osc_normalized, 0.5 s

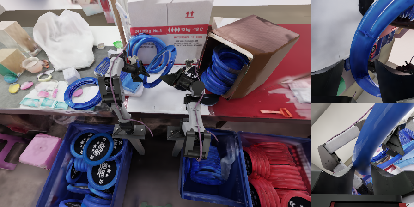R 188 -35 344, 42 86 27, 73 -15 -66, 35. L 309 90 200, 25 -73 -63, 2 -65 76, 69. Camera -299 -40 866, 52 6 -85, 5 -100 -4

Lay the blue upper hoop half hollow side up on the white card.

[-0.002, 0.002, -0.004, -0.003, 0.004, 0.005, 1.00, -0.001, 0.008, -0.001, 0.004, 0.001, 0.000, 0.81]
